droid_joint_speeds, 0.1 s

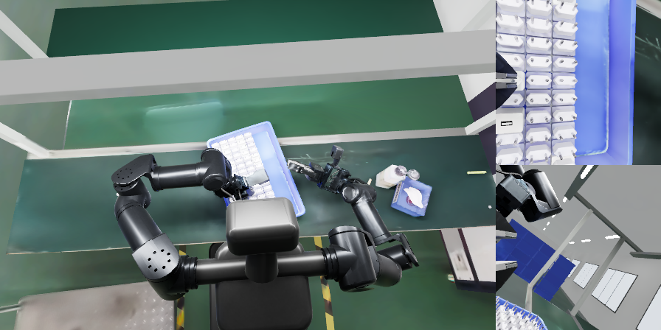R joints 13 -40 5 -102 -76 33 58, 350 -159 230, 31 92 24, 61 0 -79, 24. L joints -64 36 -86 -123 92 68 30, 280 7 135, 10 -36 -93, -97 -26 0, 4. Camera 35 22 1250, 31 -1 -95, -7 -100 -1

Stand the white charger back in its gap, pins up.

[0.00, 0.00, 0.00, 0.00, 0.00, 0.00, 0.00, 0.79, 0.04, 0.00, -0.04, 0.03, -0.14, -0.04, -0.09, 1.00]
